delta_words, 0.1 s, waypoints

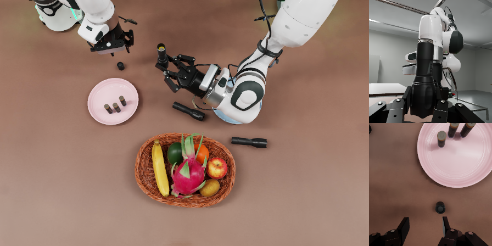R -254 908 599, 4 100 1, -98 4 -19, 55. L -86 807 493, -84 -32 43, 45 -1 89, 38. Camera 1050, -2 94 33, 100 2 0

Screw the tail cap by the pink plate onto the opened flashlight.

R left 20 down 25 away 5 tipnear 1 ccw 23 tipleft 2 open 1 L right 1 away 1 tipaway 0 close 38
